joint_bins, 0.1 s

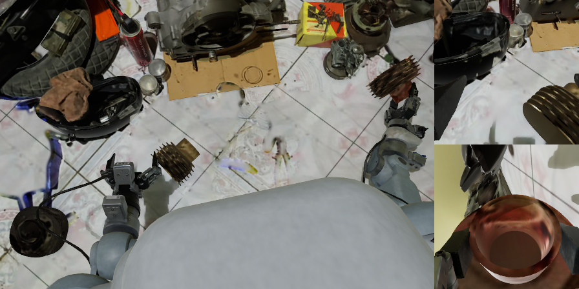R joints -79 71 43 52 134 -6 -30, 347 -615 72, 81 -52 -27, -11 32 -94, 70. L joints 115 -75 -29 -124 -9 15 -1, 292 201 222, 80 -13 -59, -15 -99 1, 101. Camera 107 22 1186, 17 -3 -99, -20 -98 0

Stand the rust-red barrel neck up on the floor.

128 128 128 128 128 128 128 71 128 128 128 128 128 128 128 255
